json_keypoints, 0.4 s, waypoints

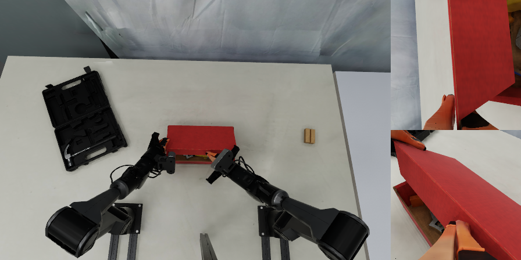R 229 -29 139, 55 66 -51, 77 -64 1, 0. L 281 139 130, 73 -37 -57, -60 6 -80, 4. Camera 60 22 971, 31 0 -95, 2 -100 0
{"right": {"points": [162.8, -107.8, 200.2, 221.6, -22.7, 138.5, 236.9, -35.5, 138.7]}, "left": {"points": [193.1, 183.1, 198.4, 274.0, 139.9, 120.1, 288.1, 138.5, 139.1]}}

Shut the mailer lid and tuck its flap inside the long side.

{"right": {"points": [165.8, -111.7, 194.0, 225.2, -29.5, 129.1, 240.2, -42.7, 129.1]}, "left": {"points": [187.3, 183.2, 191.1, 264.3, 141.1, 108.6, 276.9, 138.8, 124.0]}}
